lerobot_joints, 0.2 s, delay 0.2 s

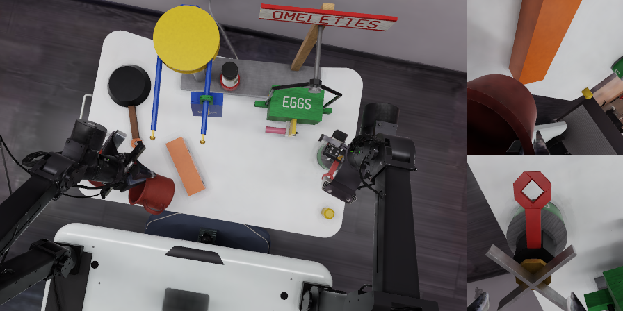R joints 0 103 81 -65 1 -161, 346 -312 154, 3 -2 -100, 33 94 0, 53. L joints -14 83 43 -35 40 -64, 228 127 136, -1 -68 -74, 71 -52 47, 7. Camera 262 -67 999, 5 1 -100, 16 -99 0
{"right_j1.pos": 0.0, "right_j2.pos": 103.4, "right_j3.pos": 80.8, "right_j4.pos": -64.5, "right_j5.pos": 0.9, "right_j6.pos": -161.4, "right_grip.pos": 60, "left_j1.pos": -14.1, "left_j2.pos": 83.3, "left_j3.pos": 43.2, "left_j4.pos": -35.3, "left_j5.pos": 40.4, "left_j6.pos": -64.5, "left_grip.pos": 8}

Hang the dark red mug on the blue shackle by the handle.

{"right_j1.pos": 0.0, "right_j2.pos": 103.4, "right_j3.pos": 80.8, "right_j4.pos": -64.5, "right_j5.pos": 0.9, "right_j6.pos": -161.4, "right_grip.pos": 59, "left_j1.pos": -4.7, "left_j2.pos": 88.4, "left_j3.pos": 55.0, "left_j4.pos": -42.9, "left_j5.pos": 59.9, "left_j6.pos": -88.3, "left_grip.pos": 0}
